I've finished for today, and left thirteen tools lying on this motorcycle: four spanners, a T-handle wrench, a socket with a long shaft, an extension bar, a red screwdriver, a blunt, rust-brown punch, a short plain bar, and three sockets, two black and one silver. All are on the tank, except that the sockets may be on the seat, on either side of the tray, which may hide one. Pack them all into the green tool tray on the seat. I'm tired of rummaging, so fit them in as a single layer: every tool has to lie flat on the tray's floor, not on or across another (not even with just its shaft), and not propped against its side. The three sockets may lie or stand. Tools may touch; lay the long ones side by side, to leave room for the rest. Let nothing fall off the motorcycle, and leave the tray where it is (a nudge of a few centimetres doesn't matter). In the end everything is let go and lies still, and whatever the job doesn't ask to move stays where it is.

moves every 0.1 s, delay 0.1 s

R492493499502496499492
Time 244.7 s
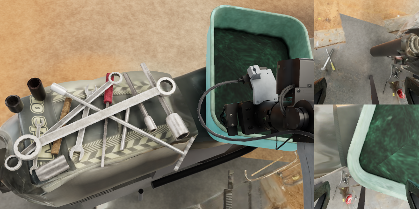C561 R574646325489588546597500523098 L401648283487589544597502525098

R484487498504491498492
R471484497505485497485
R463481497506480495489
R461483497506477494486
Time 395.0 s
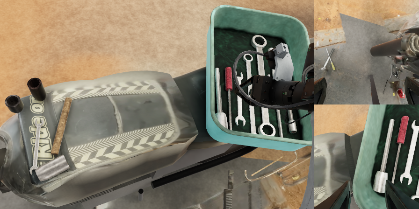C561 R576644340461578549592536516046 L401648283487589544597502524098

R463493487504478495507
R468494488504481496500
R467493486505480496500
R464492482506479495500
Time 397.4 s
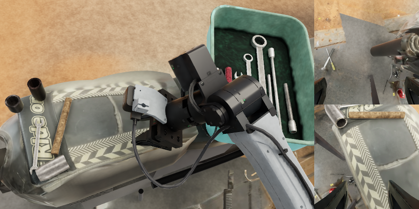C561 R510640308433574499502503600053 L401648283487589544597502524098

R466501487504482502500
R463500486505481503500
R465500485504482503500
R464502485504482503500
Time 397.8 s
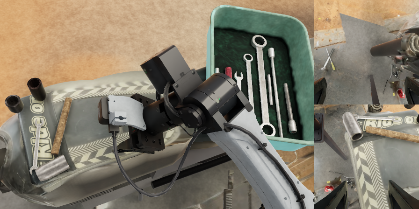C561 R499640304432573490483498599053 L401648283487589544597502524098

R461502484504482503500
R461501483504482503500
R460503482503483503500
R462504483502484503500
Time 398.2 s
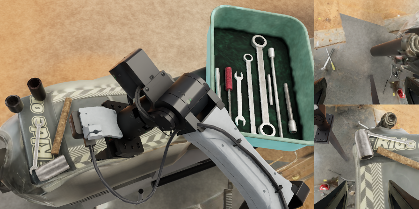C561 R488640299433571481467493594053 L401648283487589544597502524098

R465505482502486502500
R471506485501488501500
R477506486501491500500
R481506488500493500500
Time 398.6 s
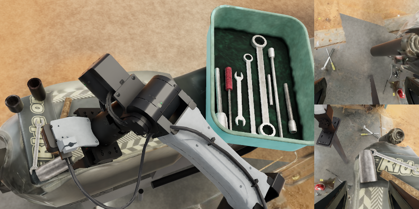C561 R478640294433570475455489589053 L401648283487589544597502524098

R484506489499495500500
R486507491499496500500
R486506492499496500500
R486506492499496499500
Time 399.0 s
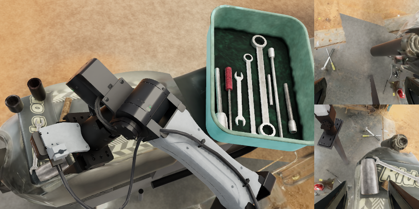C561 R475641292434570473452488587053 L401648283487589544597502524098

R486507492499496499500
R487508492499497499500
R490508492499497498500
R492507494
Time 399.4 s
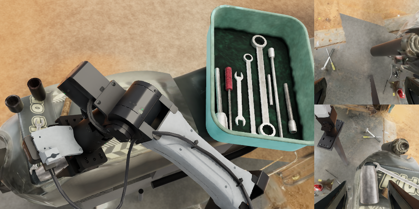C561 R472641290434569471450487585053 L401648283487589544597502524098

R493507496
R495507497
R495507497
R496507496
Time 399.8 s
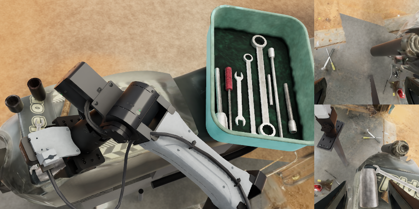C561 R471641290434569471449487585053 L401648283487589544597502524098

R497507497
R498504498
hold
hold
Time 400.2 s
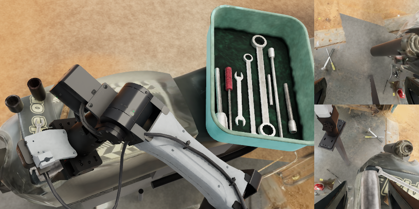C561 R470643289435570469448489585053 L401648283487589544597502524098

hold
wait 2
R498508502504498503500
R496516503508496505500
R499522500508495504500
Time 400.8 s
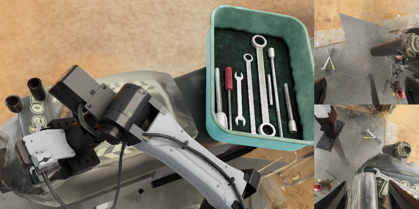C561 R468645290434569470448486584053 L401648283487589544597502524098

R505516497508495504500
R508507495507496505500
R508504496505498504500
R508502496504499503500
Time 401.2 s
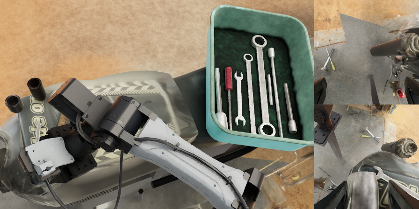C561 R467654290434569471445481581053 L401648283487589544597502524098

R507501496503499502500
R507497496502499502500
R506493497502499503500
R506493497502500503460
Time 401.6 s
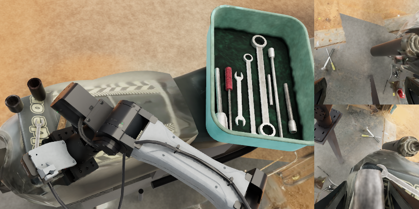C561 R467656290434569471444480581053 L401648283487589544597502524098

R506493497502500503460
R505493499503500502468
R506493501502501502470
R505493500502500502470
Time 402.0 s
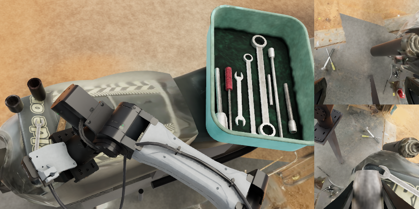C561 R467656289434569471444480580032 L401648283487589544597502524098

R504493500502500502470
R502487500
R501481499
R502470501
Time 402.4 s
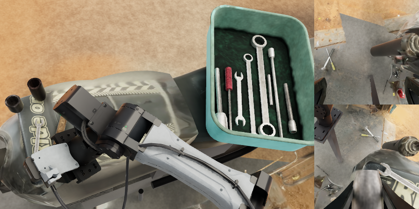C561 R469656289434570472444479580032 L401648283487589544597502524098

R501458505501500504490
R497469506501499504490
R494491507
R493508506497499499490
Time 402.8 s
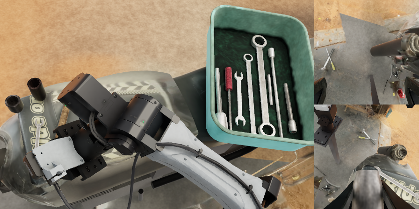C561 R471643288431568474445474579032 L401648283487589544597502524098

R493511505496499498490
R494508504496499498490
R494507503497499499490
R494505503
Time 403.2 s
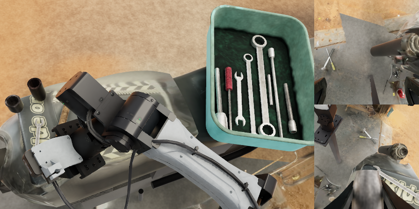C561 R470644289433569473444476579032 L401648283487589544597502524098

R497500501
R498498501
R498497501
hold
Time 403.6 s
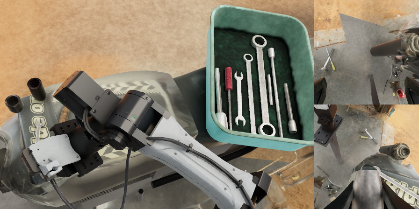C561 R470645290433569472443477579032 L401648283487589544597502524098

hold
hold
hold
R509500510499503500490
R518500519499506499490
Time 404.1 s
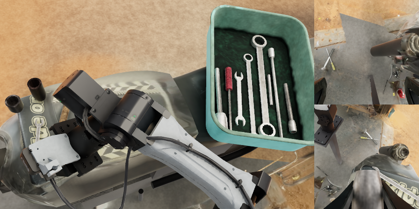C561 R469645290433568472444477579032 L401648283487589544597502524098

R528500527498510498490
R534501528497511498490
R536499522497510498490
R538493520497511499490
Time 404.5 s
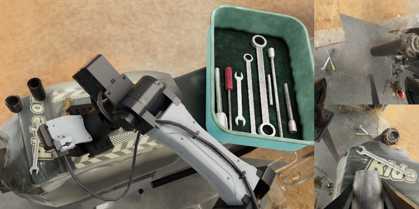C561 R475647302431569478453480586032 L401648283487589544597502524098

R538491518497512499490
R538492517496512499490
R538495518495514499490
R538496519493516499490
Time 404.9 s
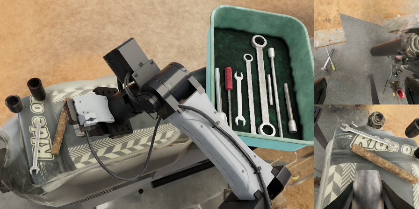C561 R485646312429569486464482592032 L401648283487589544597502524098

R535496518493516499490
R535496518493517499490
R536496518492518499490
R532496514493517499490
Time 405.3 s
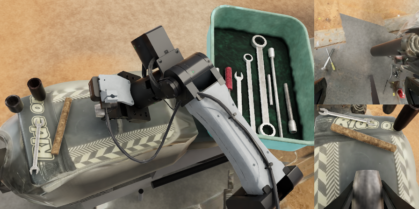C561 R495646323428569495480486597032 L401648283487589544597502524098

R533497515492518499490
R534497515492519499490
R531497513493517499490
R531497515493519500490
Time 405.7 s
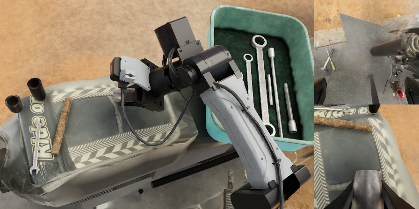C561 R504646333428569504498492600032 L401648283487589544597502524098

R532497516493520500490
R528497513494518500490
R530497515494519500490
R530497518493520501490
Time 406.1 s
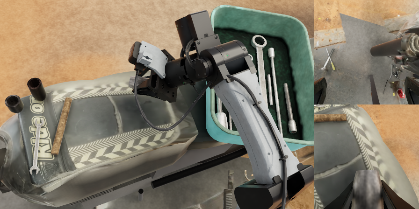C561 R512646341429570513516498599032 L401648283487589544597502524098

R526497514494518500490
R528497518494520501490
R528497522495521501490
R525497519495518501490
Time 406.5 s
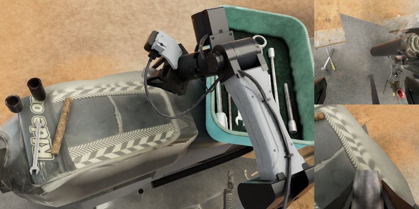C561 R520645348431570521533503594032 L401648283487589544597502524098

R527498521494520501490
R527498525494521502490
R523501522495518502490
R526503525494520502490
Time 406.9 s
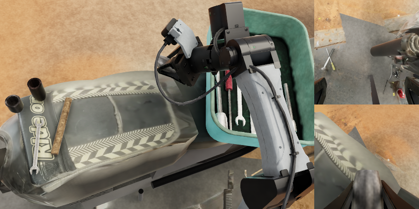C561 R528644355434569531549508587032 L401648283487589544597502524098

R528503526493522502490
R524502523494519502490
R527502525495520502490
R528501527495521503490
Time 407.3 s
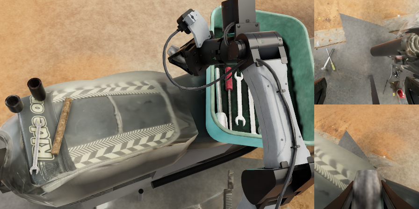C561 R536645363439569539563513576032 L401648283487589544597502524098

R525500523496519503490
R528501525495520503490
R530501527495522504490
R526501524495519503490
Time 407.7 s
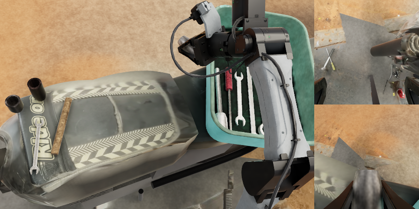C561 R543644372444568547575518564032 L401648283487589544597502524098

R529502525495521503490
R530502527496522504490
R528502523496520504490
R531502526498521505490
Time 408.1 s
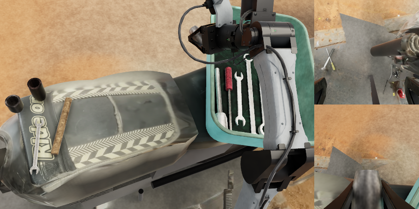C561 R551645381450567554584523549032 L401648283487589544597502524098

R533500528500523505490
R528500523500520504490
R530501524500521505490
R532500527501522506490
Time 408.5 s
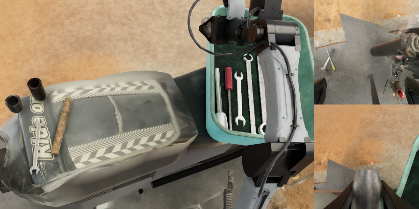C561 R559645389457564564590527534032 L401648283487589544597502524098

R528501523501519505490
R531502524501521505490
R533501527503522505490
R531501525502520505490
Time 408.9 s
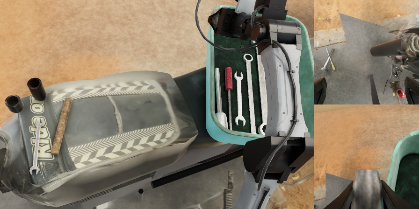C561 R566644398464559572593532520032 L401648283487589544597502524098

R534507524500520505490
R536510527500520505490
R536511528501519504490
R533521524500518504490
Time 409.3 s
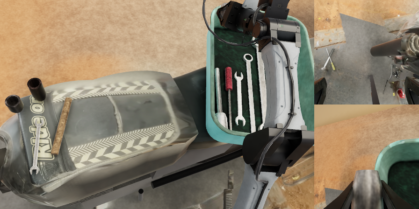C561 R574647407473556578593536506032 L401648283487589544597502524098

R529528520499516503490
R524534515497515503490
R519548510492510502490
R516559507488506501490
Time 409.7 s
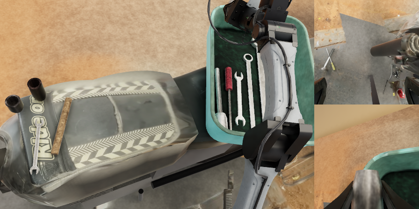C561 R581652414480552583592540497032 L401648283487589544597502524098

R515560505488504501490
R511553502490502500490
R507544499492501499490
R504535498493500499490
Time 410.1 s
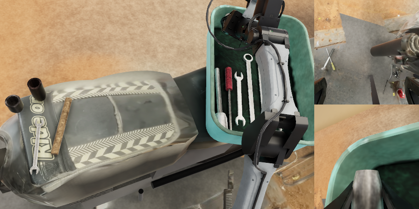C561 R584667416481560578591540491032 L401648283487589544597502524098

R502530498494499499490
R503525498495500498490
R504525498496501498490
R504524498497501498490
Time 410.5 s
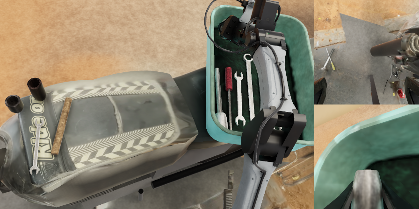C561 R584673416479562575591540492032 L401648283487589544597502524098

R504523497496501499490
R504521496496501499490
R504519496497501498490
R504521496497501498490
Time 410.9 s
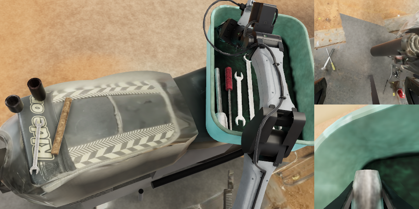C561 R584676417479563575591540492032 L401648283487589544597502524098

R504518496497502498490
R504511496497502498490
R504508496498502498490
R504507496498502498490
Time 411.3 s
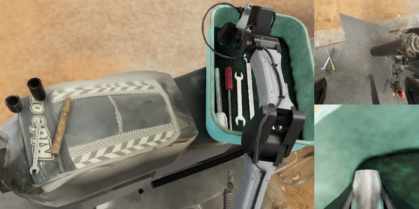C561 R584680417479564574591540492032 L401648283487589544597502524098

R504508496498502498490
R504507496498502498490
R504504497
R503499499
R503497499
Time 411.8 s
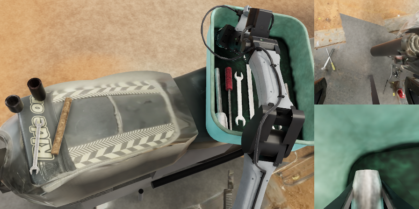C561 R584682416480566573592539490032 L401648283487589544597502524098

R501496499
R500495499
R500493500
R500492500
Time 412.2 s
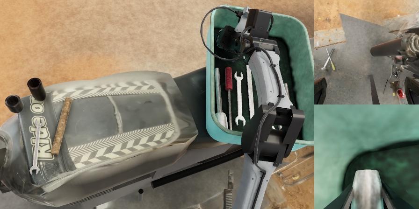C561 R585684416481566572592538489032 L401648283487589544597502524098

R499492500
R499493500
R499493500
R499493500
R499493500
R499493500
R499493500
R500495500
R499498500
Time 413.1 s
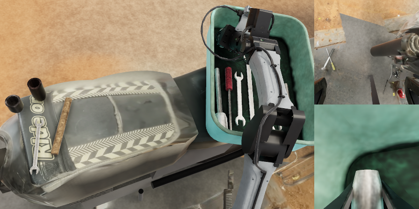C561 R585682416481566573592538489032 L401648283487589544597502524098

hold
hold
R500500500500500501514
R499500500500500501513
R500500500500500501511
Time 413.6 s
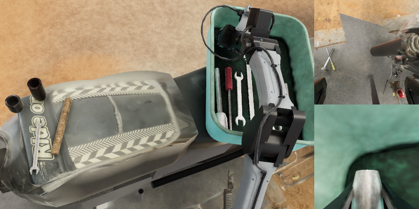C561 R585681416481565573592538490038 L401648283487589544597502524098

R499503500
R499508501
R500510501
R502498499
